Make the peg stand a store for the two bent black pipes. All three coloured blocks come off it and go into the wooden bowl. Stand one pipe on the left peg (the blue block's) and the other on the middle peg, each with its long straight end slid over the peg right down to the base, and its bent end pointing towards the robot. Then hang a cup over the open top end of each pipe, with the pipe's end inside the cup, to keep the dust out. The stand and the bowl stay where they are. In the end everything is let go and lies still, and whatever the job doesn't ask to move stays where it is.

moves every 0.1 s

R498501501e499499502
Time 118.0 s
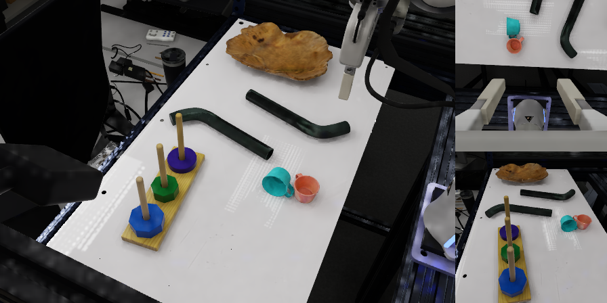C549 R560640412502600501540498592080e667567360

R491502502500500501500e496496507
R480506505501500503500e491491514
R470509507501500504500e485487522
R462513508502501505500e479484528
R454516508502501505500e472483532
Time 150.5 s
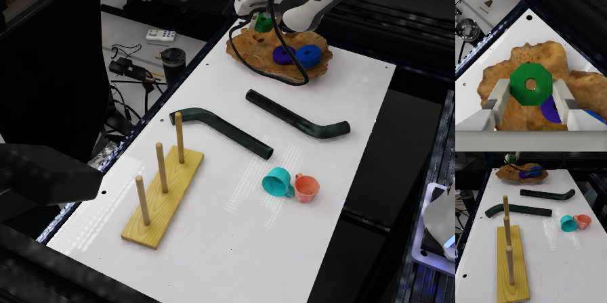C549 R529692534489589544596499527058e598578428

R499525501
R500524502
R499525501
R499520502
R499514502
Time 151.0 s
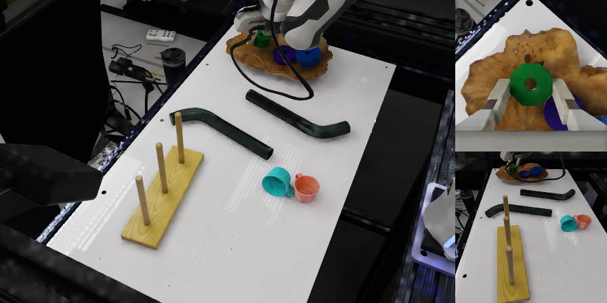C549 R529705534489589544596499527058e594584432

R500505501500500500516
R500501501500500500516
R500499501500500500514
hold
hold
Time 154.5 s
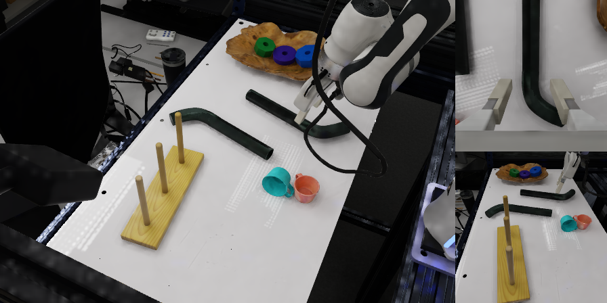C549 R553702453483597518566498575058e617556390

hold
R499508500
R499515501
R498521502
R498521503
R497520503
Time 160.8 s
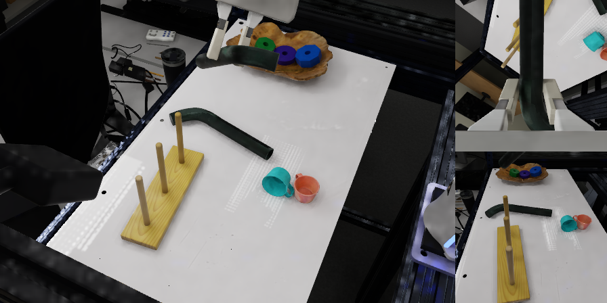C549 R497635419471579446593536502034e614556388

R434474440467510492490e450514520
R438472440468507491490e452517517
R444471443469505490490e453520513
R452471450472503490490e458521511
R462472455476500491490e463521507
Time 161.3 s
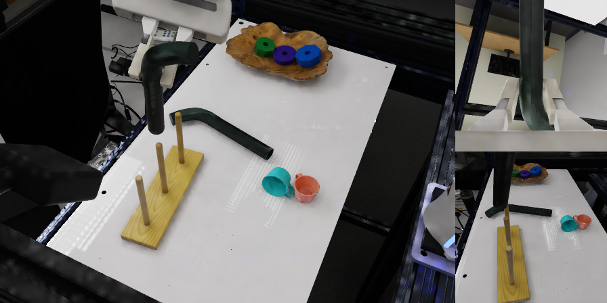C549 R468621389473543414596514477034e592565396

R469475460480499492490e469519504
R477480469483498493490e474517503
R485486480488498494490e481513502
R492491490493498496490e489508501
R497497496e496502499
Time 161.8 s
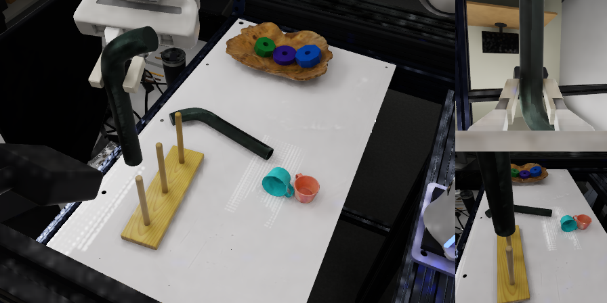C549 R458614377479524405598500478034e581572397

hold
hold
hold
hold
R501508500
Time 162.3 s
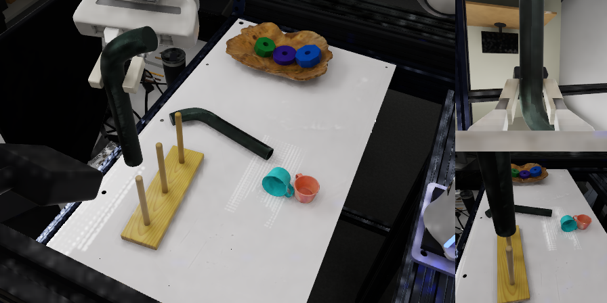C549 R458614377479524405598500479034e581573397

R501515501
R500520501
R499520501
R499517501
R500517501
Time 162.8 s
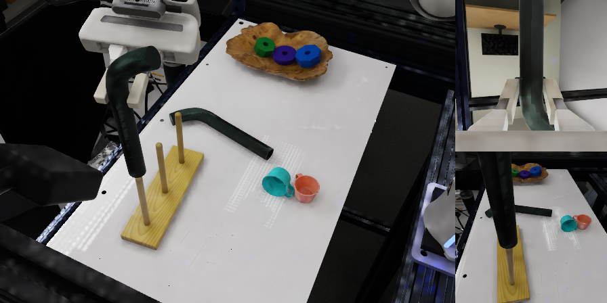C549 R458623378479524405598500479034e579574398

R500516501
R500516500
R500515500
R500515500
R499521500
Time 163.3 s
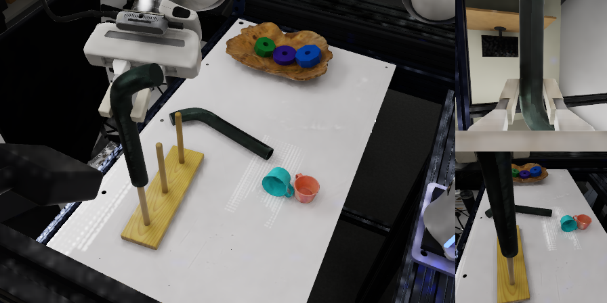C549 R458630378479524405598500479034e578575398

R499526500
R499533500
R499534500
R499534500
R499534500
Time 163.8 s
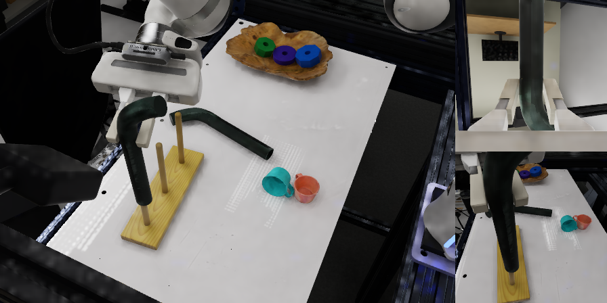C549 R458647378479524405598499479034e573581400

R499534500
R499534500
R499533500
R498532499
R498524500
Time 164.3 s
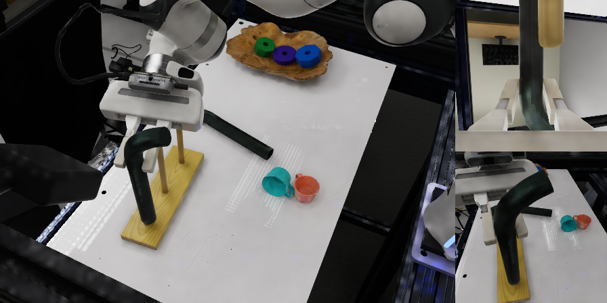C549 R458664378479524405598499479034e568586401

R498518500
R499507500500500501524
R499502500500500501524
R500499500500500500520
hold
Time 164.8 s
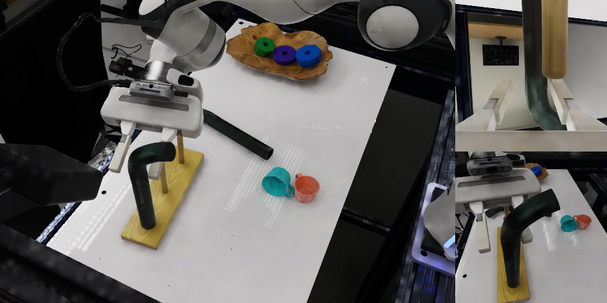C549 R458667378479524405598500478057e566588402

hold
hold
hold
R502496507
R503490515
R505484523
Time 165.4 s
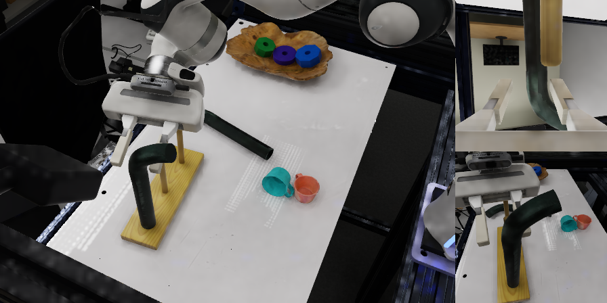C549 R459665382479524405598500478057e567588403

R506483525
R507485525
R507486525
R510489527
R512492527
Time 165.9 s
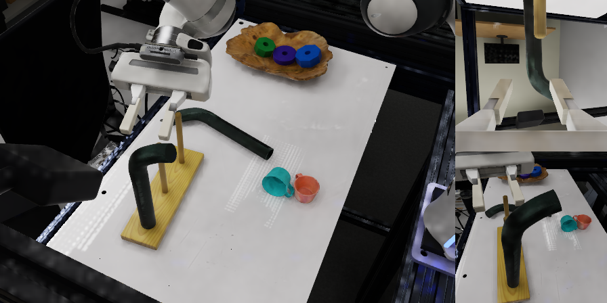C549 R462658394479524405598500478057e570587407

R508497515
R507497512
R506497512
R508495517
R506496512
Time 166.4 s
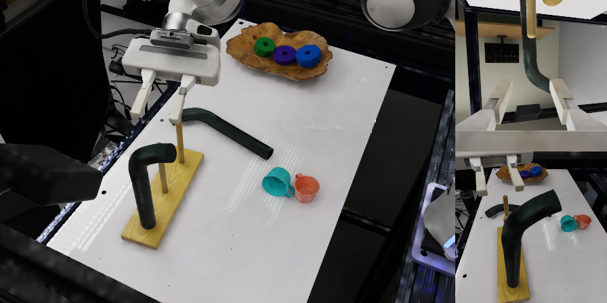C549 R467655403479523405598500478057e572586410

R504498506
R503499505
R504498509
R504498509
R503499506
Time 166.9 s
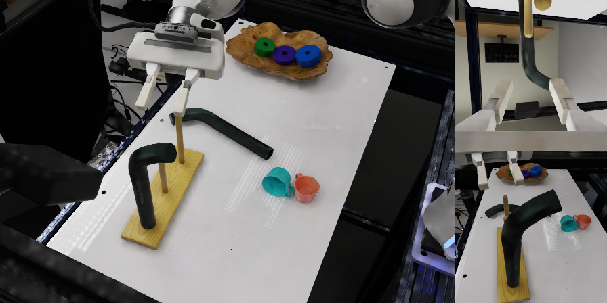C549 R469654406479524405598500478057e573586411

R502499505
R503499506
R502499505
R501501502
hold
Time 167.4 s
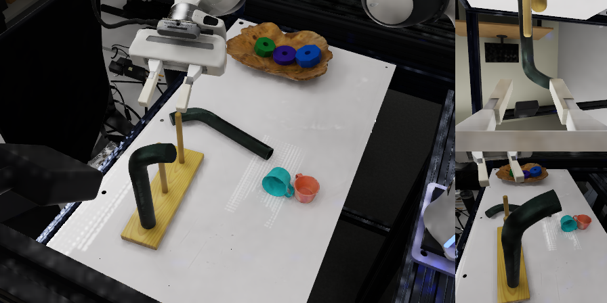C549 R470654408479524405598500478057e573586412

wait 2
R500504503502499501500e498502500
R502513510506497503500e495507502
R504526520511494506500e490514503
R507538530515490508500e486522505
R510547538519485509500e482528506
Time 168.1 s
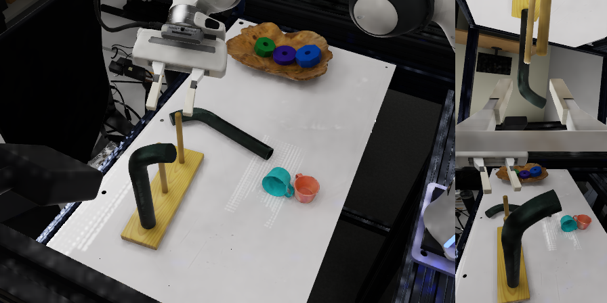C549 R472666418486539409599512491057e569592413

R514552544522481508500e481533506
R518552549524478508500e482535504
R521550551523474507500e482536503
R523546551522472504500e484538502
R522540550521471501500e485538502
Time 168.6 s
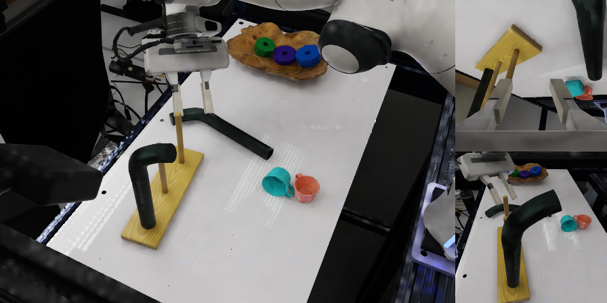C549 R482690440512570430592519535057e561608415

R519531546519471500500e488534500
R516521539516473498500e491530499
R513515532513477497500e493525499
R509510524509482497500e495519499
R505504514505489498500e498512500
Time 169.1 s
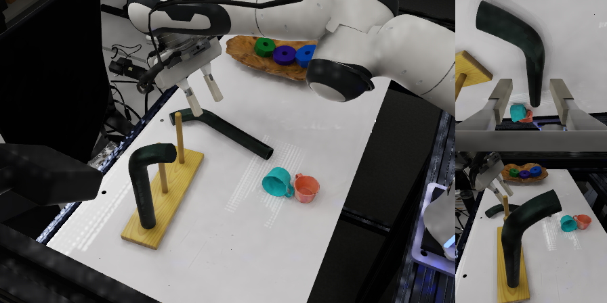C549 R490702459540584463567502575057e557622415

R502500506501496499500e500505501
R501499502
hold
hold
hold
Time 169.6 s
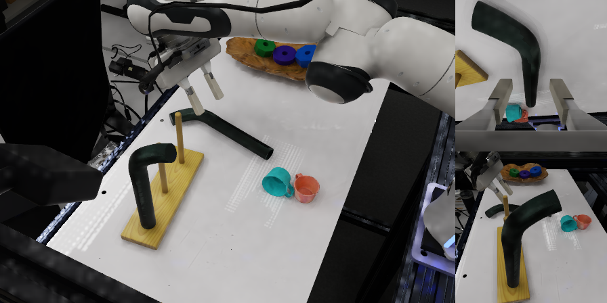C549 R491702461542584465564500577057e557624415

hold
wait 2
R501508498
R503515497
R504521496
R504520496
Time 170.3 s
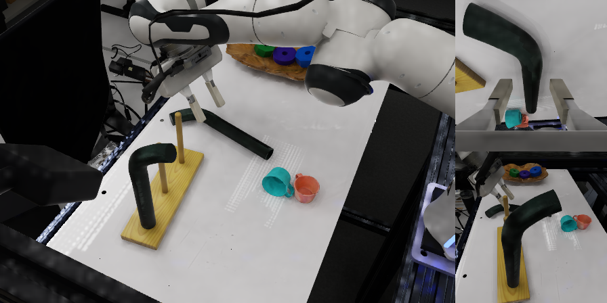C549 R492707459542584465564500577057e556623414

R504518497
R505519497
R504516497
R503512497
R501504499500500501460
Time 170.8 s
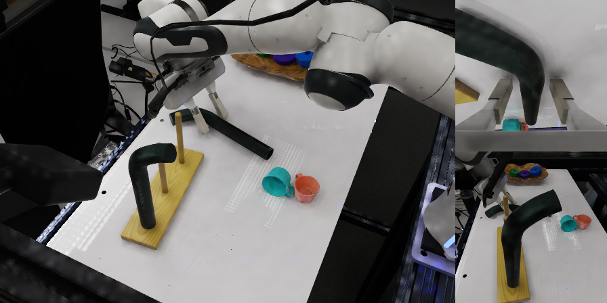C549 R494716458542584465564500577057e555623411

R500500500500500501460
R500499500500500500460
R500500500500500500465
R500500500500500500465
R500499500501500500465
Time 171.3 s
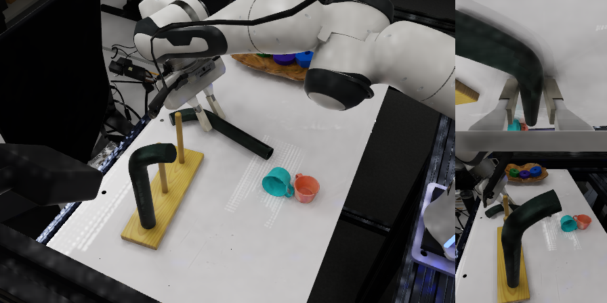C549 R494716458542584465564500577034e555622410

R500492500
R500485499
R501476500
R502472501
R502473501
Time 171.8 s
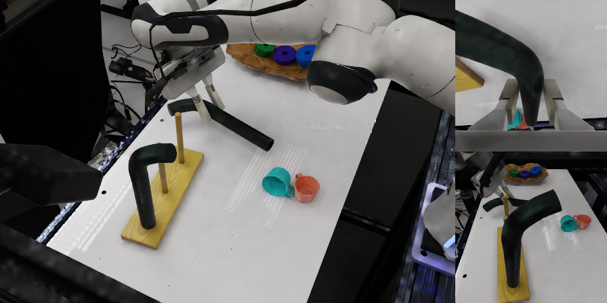C549 R493706458541584465564500577034e555617409

R501475500
R501487500
R501496500
R502502501
hold
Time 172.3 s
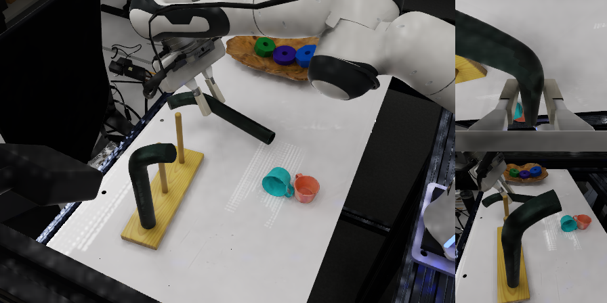C549 R494701458542584465564500577034e556615409

hold
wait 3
R499500499499499501490e500499501
R497498497497498503490e501497501
R495494494494497505490e503494502
R492490492492495508490e504490502
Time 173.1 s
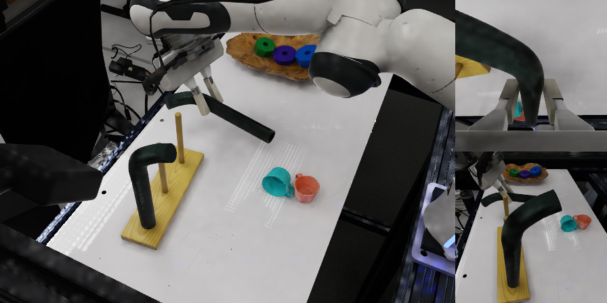C549 R492700456539584463560507580034e557613409

R490486489490493511490e505486502
R487483485488491514490e506483501
R485480482487489516490e508481502
R483477482486488518490e509481503
R482473480486487520490e511479503
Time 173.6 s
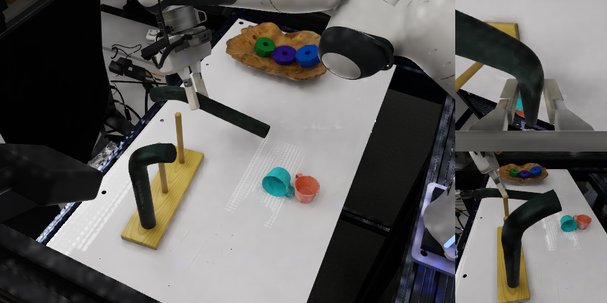C549 R484689448524584451536539585034e560604410

R481469477486485522490e512477502
R481465475487484524490e514474500
R481461473487484526490e515474499
R482458473488484527490e517473499
R483455471489483528490e518474499
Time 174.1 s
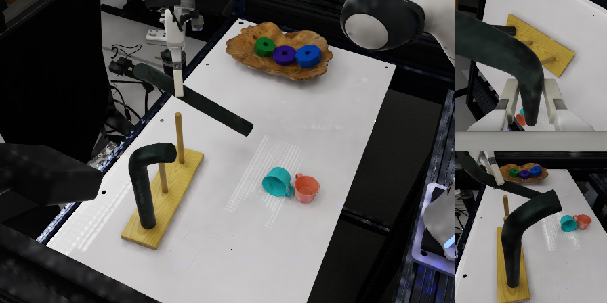C549 R474669435503578437485562577034e568591409

R484453470490483528490e518475498
R486452470491483528490e519476497
R488452470493484528490e519476496
R490451470495485528490e521476494
R492452469496486528490e521477493
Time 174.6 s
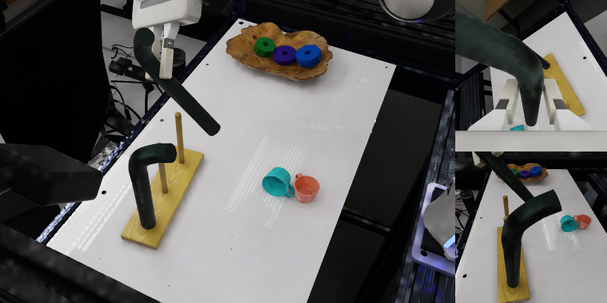C549 R467643419487568428433548557034e577579406

R495455471496486526490e520480493
R497459472497487524490e518483494
R498462474498488522490e517485494
R499465475499490520490e517485493
R500469478499492518490e515488493
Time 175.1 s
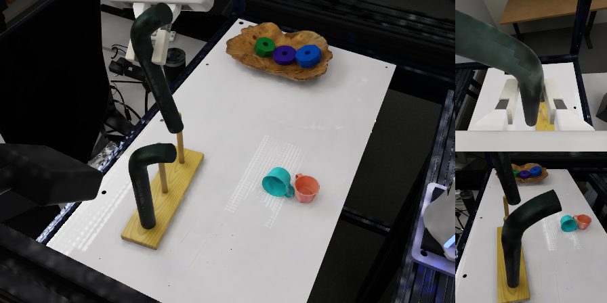C549 R466624406479559422410518539034e585571403

R501475482499493515490e513490494
R501480486499494512490e510493496
R501486490499496508490e507495498
R500492495499498505490e504497499
R500497498e502498499
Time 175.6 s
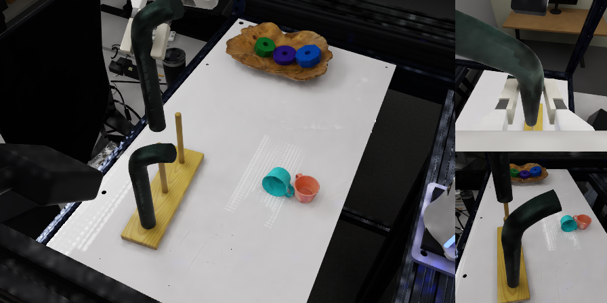C549 R467616399476555420404500529034e590568400

R499498500
R499498500
R499498500
R499498501
hold
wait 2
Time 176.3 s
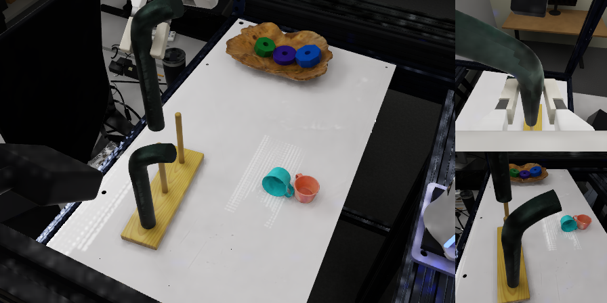C549 R466615400475554420405500530034e590568400

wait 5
R500508500
R500515500
R500521500
R499520499
R500518499
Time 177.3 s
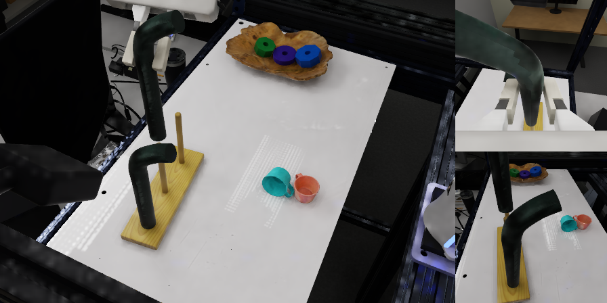C549 R466623399475554420404500530034e589568401

R500517500
R500516500
R499515500
R499515500
R500515500
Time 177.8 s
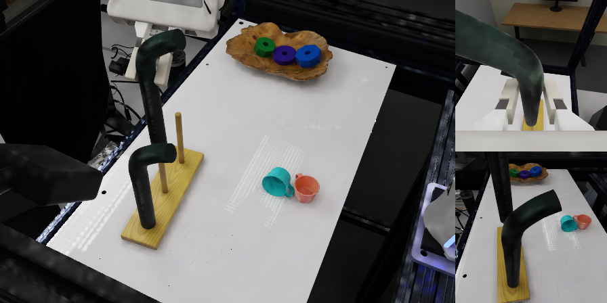C549 R466631400475554420404500530034e587569401

R500519500
R500524499
R499531499
R499534500
R499534500
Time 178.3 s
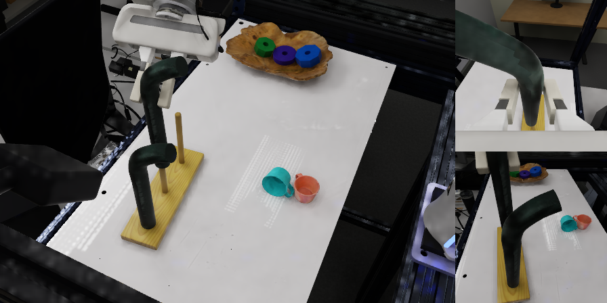C549 R466645400475554420404501530034e584572403

R500534500
R499534499
R499534500
R499533500
R500533500
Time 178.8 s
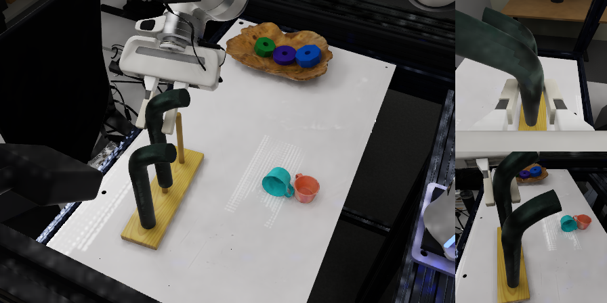C549 R466663400475554420405501530034e580576405

R500525499
R499518499
R499506499501501501524
R500501499501501501524
R501499499500500500520
